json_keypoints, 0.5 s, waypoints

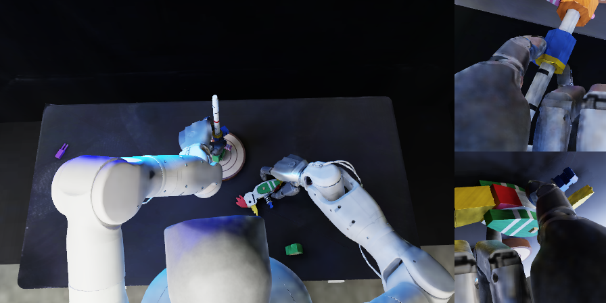R 418 -138 23, -12 29 -95, -91 -41 -1, 47, tips -51 -66 203, -49 -124 203, -26 -75 100, -5 -78 94, 13 -85 83. L 526 23 178, 33 -36 -87, 78 62 3, 24, tips -42 80 195, -43 115 197, -25 76 99, -4 79 94, 15 84 84. Camera 67 -8 1231, 36 0 -93, -1 -100 -1
{"right": {"points": [432.6, -172.6, 137.5, 449.1, -124.2, 23.8, 387.7, -151.8, 23.1], "thumb": [-51.3, -66.0, 202.8], "index": [-49.2, -124.0, 202.9], "middle": [-25.7, -75.5, 100.0], "ring": [-4.7, -78.0, 93.8], "little": [13.4, -84.8, 83.4]}, "left": {"points": [486.8, 66.8, 282.9, 543.3, 36.9, 178.9, 508.7, 9.3, 177.5], "thumb": [-42.0, 80.0, 194.9], "index": [-43.5, 114.7, 196.9], "middle": [-24.5, 76.5, 99.5], "ring": [-4.3, 78.6, 94.1], "little": [14.8, 84.2, 84.0]}}

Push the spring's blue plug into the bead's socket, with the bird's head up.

{"right": {"points": [406.2, -110.6, 138.3, 450.8, -124.9, 22.4, 387.1, -153.5, 22.5], "thumb": [-51.2, -66.3, 202.8], "index": [-49.0, -123.6, 202.9], "middle": [-25.7, -75.4, 100.1], "little": [13.4, -84.9, 83.4]}, "left": {"points": [486.8, 66.5, 283.2, 533.8, 29.1, 178.8, 518.2, 16.6, 178.1], "thumb": [-42.2, 79.6, 195.0], "index": [-43.4, 114.3, 196.8]}}
